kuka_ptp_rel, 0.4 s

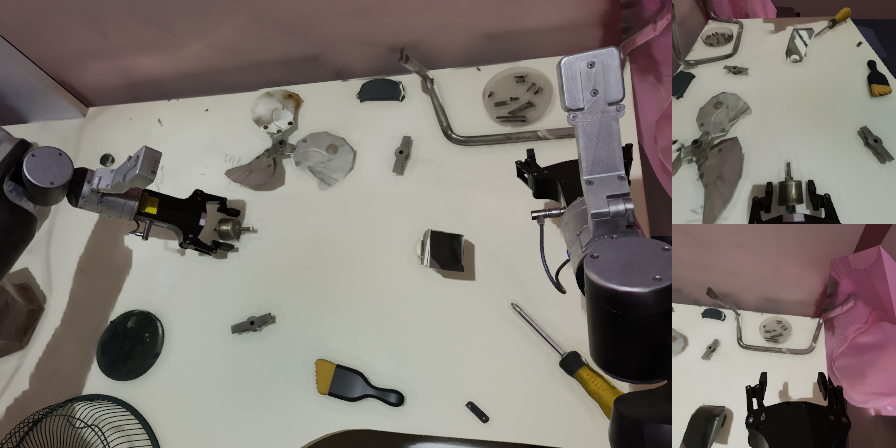R joints -7 21 1 -126 27 62 -11, 464 -245 155, 81 8 -58, 13 -99 4, 69. L joints -37 46 45 -65 -10 -3 -74, 427 234 21, 2 -67 -74, -100 -3 0, 49. Camera 156 -195 700, 36 32 -87, 13 -95 -29

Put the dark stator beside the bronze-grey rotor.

L: PTP_REL {A1 -4.72, A2 3.91, A3 2.30, A4 -7.51, A5 -4.44, A6 8.24, A7 -3.41}
L: GRIP(50.6)
